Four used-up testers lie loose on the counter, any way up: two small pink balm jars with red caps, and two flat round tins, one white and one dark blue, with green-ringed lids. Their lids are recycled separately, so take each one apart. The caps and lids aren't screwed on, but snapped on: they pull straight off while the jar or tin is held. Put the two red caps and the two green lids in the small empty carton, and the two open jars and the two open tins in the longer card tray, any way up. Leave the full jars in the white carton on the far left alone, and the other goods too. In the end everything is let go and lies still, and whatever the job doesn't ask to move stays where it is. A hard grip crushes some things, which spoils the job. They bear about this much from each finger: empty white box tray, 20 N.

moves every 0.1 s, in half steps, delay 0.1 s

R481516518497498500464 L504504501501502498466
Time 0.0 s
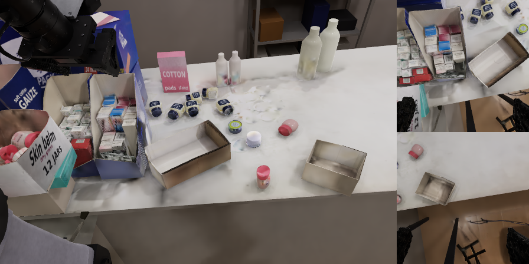C544 R583562324509589544599498484094 L449560351509588547598500480094

R464532535497494500464 L509508502501506498466
R449548551496494502481 L513510503503508497483
R468538543 L513502503503508497500
R471534549500502500500 L517500504505510497500
R469534552501502498500 L522500505507512495500
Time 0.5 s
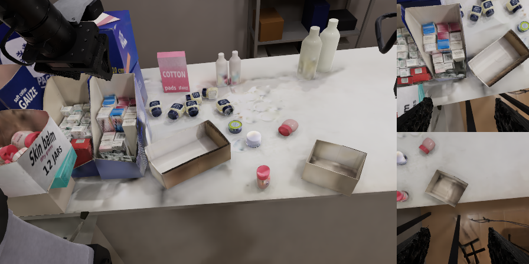C544 R575568330505591541599499490059 L449562351509589545598500480061

R455544559500498497500 L527502504505514494500
R468536549 L524498502505512494500
R471536549501502498500 L527496501506514492500
R467538553501502498500 L527500501506514492500
R454546560498500499500 L530502501506516492500
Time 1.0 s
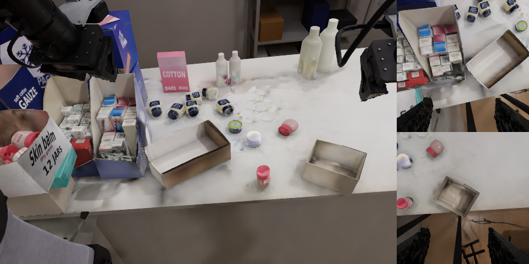C544 R566576339504592540600498495059 L451565352512589545597499476061

R465538549 L527496499506514492500
R468538549500502500500 L527492499509514492500
R465538549501500498500 L528494500509514492500
R452548556498498499500 L530496498508514491500
R464542545 L527494499508514491500
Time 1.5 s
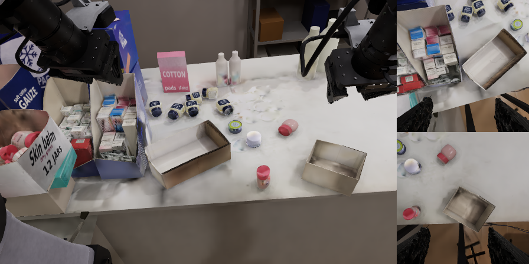C544 R557584348502593537600499499059 L453567353515588545596498472061

R465540546498500499500 L527492499509514492500
R463536550501500498500 L528494500509514492500
R449542559500498500500 L531496499509516492500
R461530551 L527492499508514491500
R463524555504500501500 L527492499508514491500
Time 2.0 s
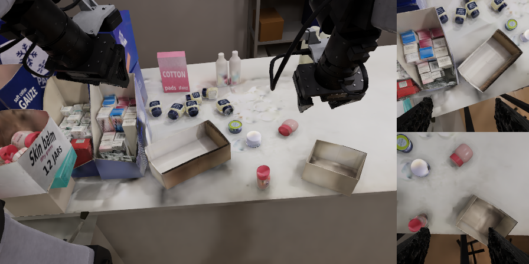C544 R548595355500595531600498503059 L455568354519587545595496468061

R459518560507498501500 L528494500508514491500
R446524570507496501500 L530498498508516491500
R458522556 L528494497506514492500
R459524554503498500500 L528492497509514492500
R456524557503498500500 L530492498509514492500
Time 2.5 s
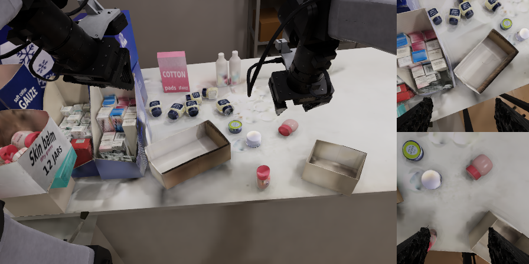C544 R541602363499595530600499507059 L457570354522587544593495464061

R445530569503496500500 L531496499508516491500
R457528550 L527492499508514491500
R460530547501498498500 L528492500508514491500
R457528553503498500500 L530494498508516491500
R446534564502496501500 L532498498508516491500
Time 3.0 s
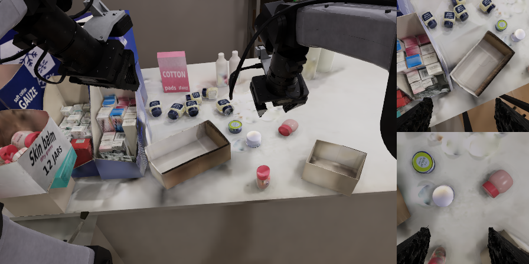C544 R532608373498595530599499511059 L459571355525586544592493460061

R457530547 L528494497506514492500
R455534543497498500500 L528494497506514492500
R454534545497498500500 L528492500509514492500
R449538551497496500500 L530496498508516491500
R457540527493496499500 L528494497508514491500
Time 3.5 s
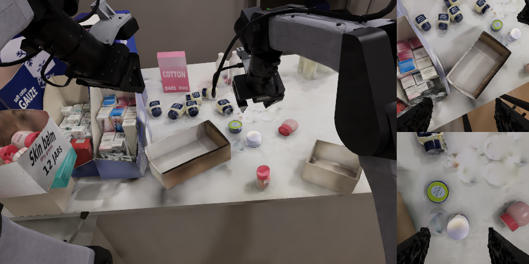C544 R522615385495595532599500515059 L462573356528585544590492457061

R468544511488496498500 L527490499508514491500
R476538504488498498500 L527490499508514491500
R479536506491498498500 L525490497506514492500
R480536502491498498500 L525492494506512492500
R483534496488498498500 L524492496506512492500
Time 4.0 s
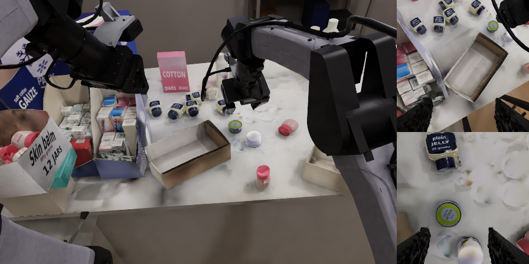C544 R518621390495595531599500517059 L463574356531584544588492454061

R484528497490498500500 L522494495506510492500
R485526496490498500500 L522490495506510492500
R486526492490498500500 L522488495506510492500
R485528493490498500500 L522486495506510492500
R485528490488498498500 L521488494505510494500
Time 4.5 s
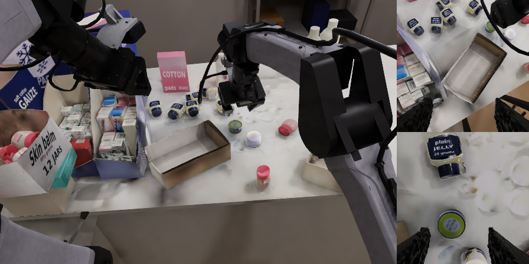C544 R516624392495595530598500518059 L464575356532584544588491453061

R486524489491498498500 L521488494505510494500
R491518485491498498500 L519488492505510494500
R493516484491498498500 L518488494505510494500
R495516483490498500500 L515490494505508494500
R495516483490498500500 L509492495504506495500
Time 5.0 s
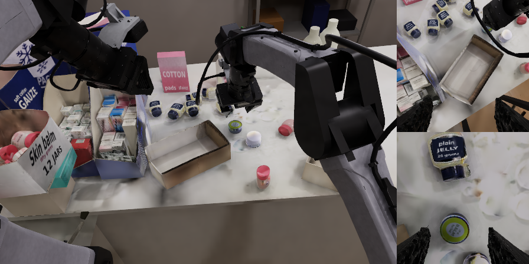C544 R515625392495595530598500518059 L466574356535583544586491450061

R496514486491498498500 L505494497
R495510491494500498500
R497504495
hold
hold
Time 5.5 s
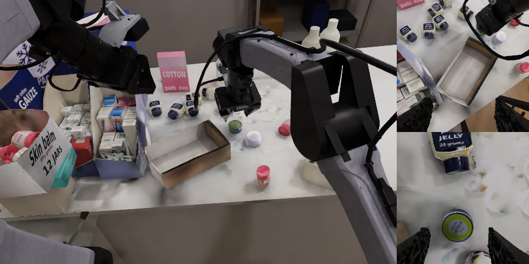C544 R514627391496596526598499519059 L467573355537582544585490448061

R503496503
R502496504
R502496504
R500498503
hold
hold
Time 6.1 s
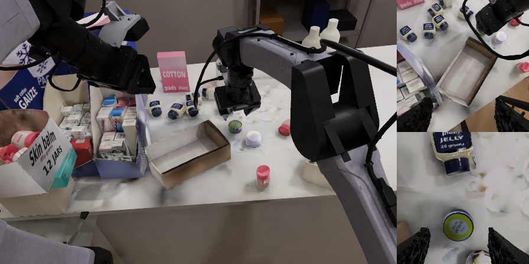C544 R514627391496596527598499519059 L467573355537582544585490448061

hold
R501514498
R500524497
R499532494
R498526499
R495518506
R494514511507498503500
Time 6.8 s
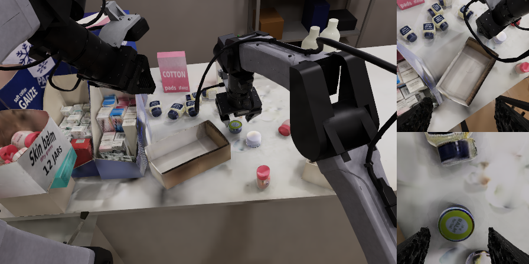C544 R515631389497597523598499518059 L467573355537582544585490448061

R492518509506498502500
R494516508506498502500
R493512512507498503500
R494512511506498502500
R494508508506498502500
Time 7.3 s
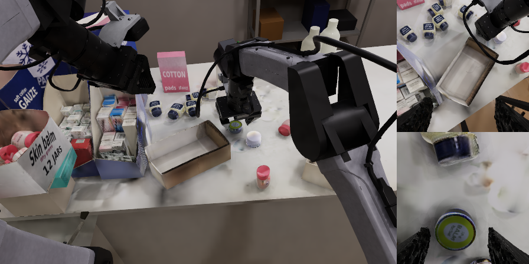C544 R515634389497597524598499518059 L467573355537582544585490448061

R495504509506498502500
R494504508
R494502508
R494502508
R496502505
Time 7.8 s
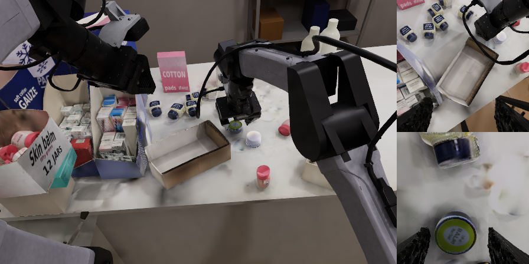C544 R515635390496597525598499518059 L467573355537582544585490448061

R496500502
R496496502
R496492505
R496490502
R497492500
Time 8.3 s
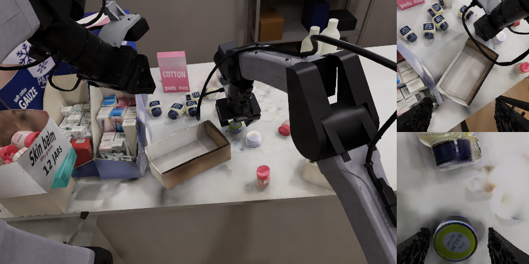C544 R515636390496597525598499518059 L467573356537582544585490448061

R497492500
R497492500
R496488502
R495486503
R497486503
R497486503
R500486503
R500486503
R499486504
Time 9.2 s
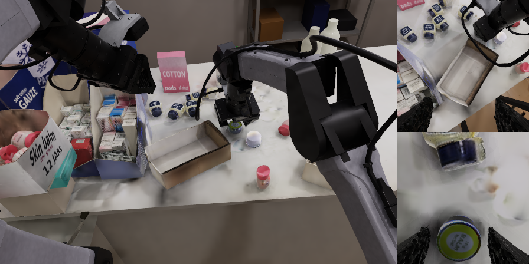C544 R514635390496596526598499519059 L467573356537582544585490448061

R500490500
R501498496
R505506491
R503506493
R503504497
